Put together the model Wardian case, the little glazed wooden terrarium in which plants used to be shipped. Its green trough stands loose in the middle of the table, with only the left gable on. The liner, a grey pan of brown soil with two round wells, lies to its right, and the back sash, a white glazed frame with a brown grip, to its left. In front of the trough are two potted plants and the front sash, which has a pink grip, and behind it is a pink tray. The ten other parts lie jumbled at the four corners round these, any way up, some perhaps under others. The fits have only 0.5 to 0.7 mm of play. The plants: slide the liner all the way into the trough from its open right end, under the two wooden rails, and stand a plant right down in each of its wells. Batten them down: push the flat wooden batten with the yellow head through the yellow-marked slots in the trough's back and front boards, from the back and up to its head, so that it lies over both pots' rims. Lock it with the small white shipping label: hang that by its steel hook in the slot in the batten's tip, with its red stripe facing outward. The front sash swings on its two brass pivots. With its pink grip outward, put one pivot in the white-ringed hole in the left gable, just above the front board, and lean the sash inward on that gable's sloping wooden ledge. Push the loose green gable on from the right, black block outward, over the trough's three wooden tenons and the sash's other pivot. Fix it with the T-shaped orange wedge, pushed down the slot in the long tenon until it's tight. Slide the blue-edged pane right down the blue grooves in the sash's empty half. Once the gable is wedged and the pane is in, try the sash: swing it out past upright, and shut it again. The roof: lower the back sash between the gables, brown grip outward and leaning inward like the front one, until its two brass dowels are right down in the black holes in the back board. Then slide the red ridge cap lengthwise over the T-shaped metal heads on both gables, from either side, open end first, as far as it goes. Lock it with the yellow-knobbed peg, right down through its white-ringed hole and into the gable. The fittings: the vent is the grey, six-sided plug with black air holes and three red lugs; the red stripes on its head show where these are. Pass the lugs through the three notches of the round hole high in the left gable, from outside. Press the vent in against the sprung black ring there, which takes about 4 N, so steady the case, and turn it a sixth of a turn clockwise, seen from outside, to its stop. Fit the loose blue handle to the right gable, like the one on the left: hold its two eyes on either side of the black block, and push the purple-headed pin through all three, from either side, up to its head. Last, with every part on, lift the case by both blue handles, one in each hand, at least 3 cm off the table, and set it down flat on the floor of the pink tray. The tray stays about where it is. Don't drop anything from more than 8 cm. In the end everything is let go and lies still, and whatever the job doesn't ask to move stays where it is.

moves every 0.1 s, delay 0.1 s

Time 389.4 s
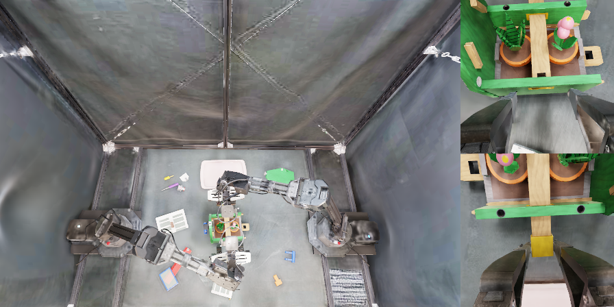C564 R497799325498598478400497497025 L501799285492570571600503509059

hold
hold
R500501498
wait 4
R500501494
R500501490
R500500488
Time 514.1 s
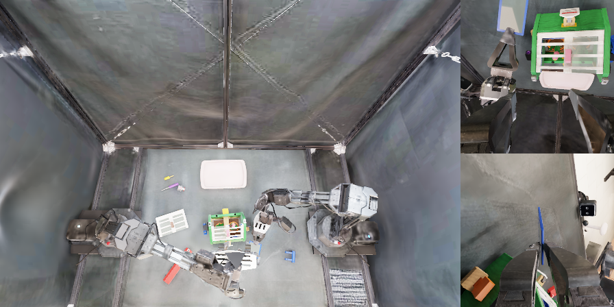C564 R529790284486570430468430436002 L506751281518587546402519503061

L478475525486489499500
L482481519488491500500
L482482519487490499500
L480480519484489499500
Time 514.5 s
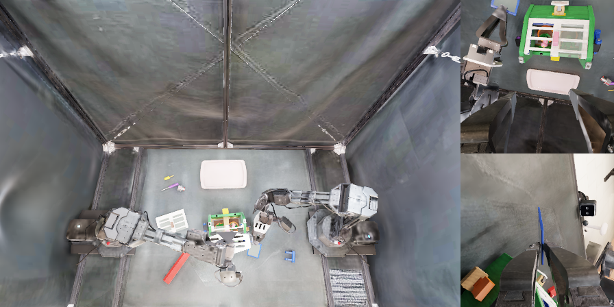C564 R529790284486570430468430436002 L500742289516593534403520490061

L478478521482487498500
L479478522481487497500
L481482520481487497500
L482484517480488497500
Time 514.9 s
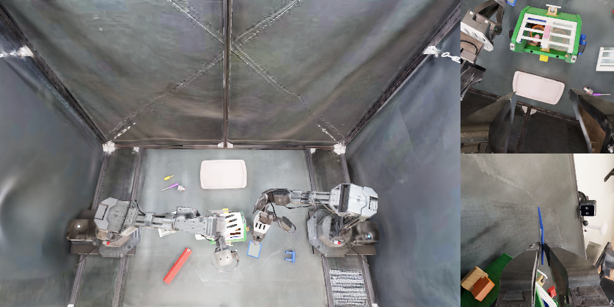C564 R529790284486570430468430436002 L493733297517597516407521471061

R498488501499499500500 L484488515480489498500
R495475502 L486490514480489497500
R492465504500498502500 L490494511481490497500
R491461506500497503500 L493497509481491496500
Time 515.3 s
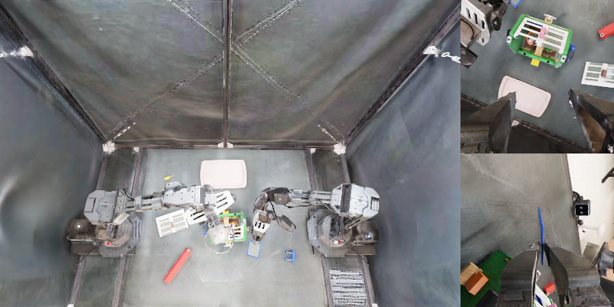C564 R528783284486569429469429437002 L487727304522598497412518455061

R492469506501497503500 L496501506486493498500
R492469508501496503500 L498503505487494498500
R491465511502496503500 L499505504486494498500
R489461513502495504500 L500506505485494497500
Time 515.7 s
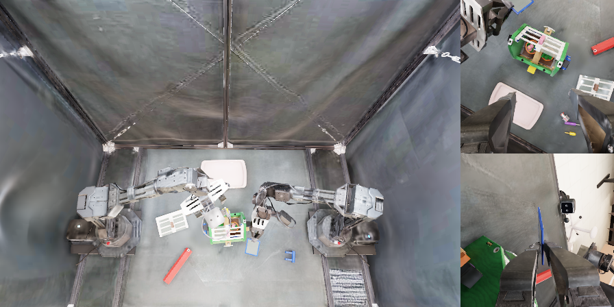C564 R526772285488569429474429435002 L486726306527595485416515448061

R490461516503495504500 L501509507485493497500
R490462518504494504500 L502511507485493496500
R489463519505494503500 L504513505485493496500
R488466522506493503500 L504516506486493496500
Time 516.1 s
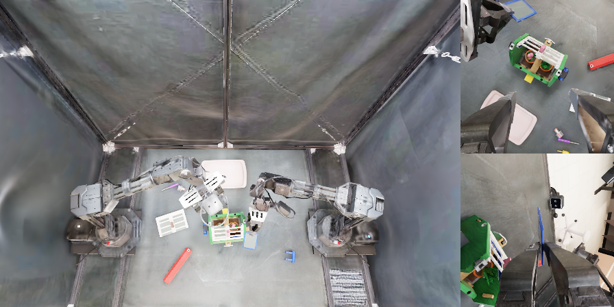C564 R522758290489571431483430431002 L485728310534590473421511439061

R488470526506493502500 L505520507486493496500
R488471528506493502500 L505521507486493496500
R487475532508492502500 L505527509487491496500
R486479536509491502500 L505532510487490496500
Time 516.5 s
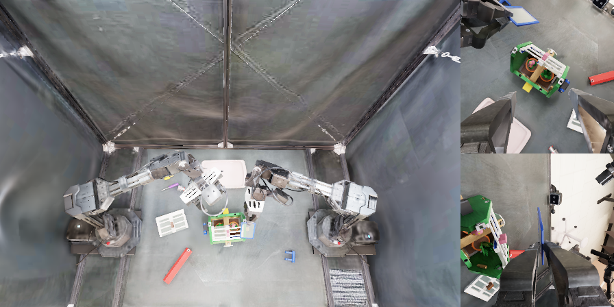C564 R518746297493576435493435424002 L485733313542583464427507432061

R486483537510491502500 L504534510488490496500
R484500536509492501500 L502536509489490496500
R480515534508492499500 L501538509490490497500
R484519526506494498500 L500529507493492498500
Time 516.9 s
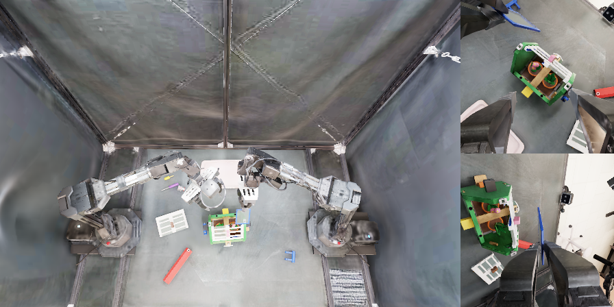C564 R512742309499583444504444417002 L485745317552576460436503423061

R487526516504496498500 L501518504495495500500
R488529509503497499500 L501510500496498500500
R491525506 L501506499497499500500
R495525501 L501506500497499501500
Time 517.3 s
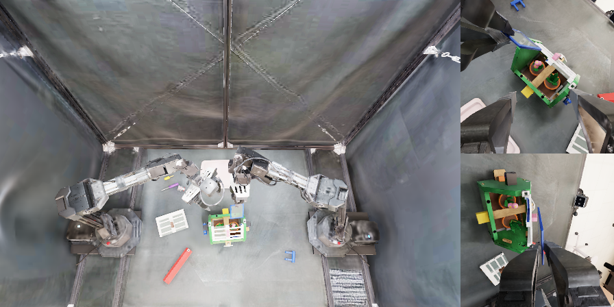C564 R508749313502585448507448415001 L485749318554574460439502421061

R497525498 L501505500497499501500
R498524496 L501505500
R499518495 L501505501
R500516496 L501506500
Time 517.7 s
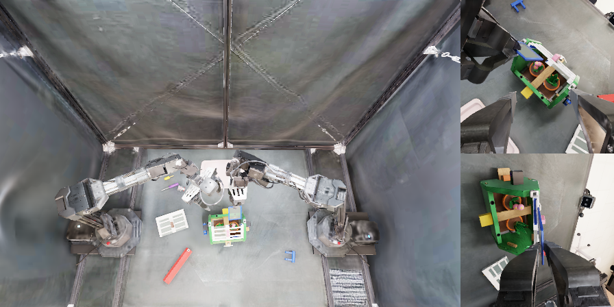C564 R507755313502585448506448415001 L485749318554574460439501420061

R501513496 L501505499
R501511496 L500503500
R501509496
R502507496
